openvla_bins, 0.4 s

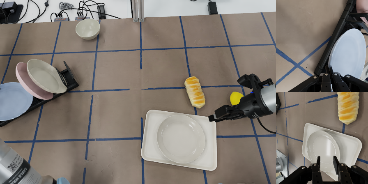R 279 96 645, -56 40 73, 82 17 54, 34. L -652 -18 818, 32 79 52, 73 14 -66, 3. Camera 785, -4 -42 -91

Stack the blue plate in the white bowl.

97 111 123 128 133 139 98 112 110 53 129 128 128 0
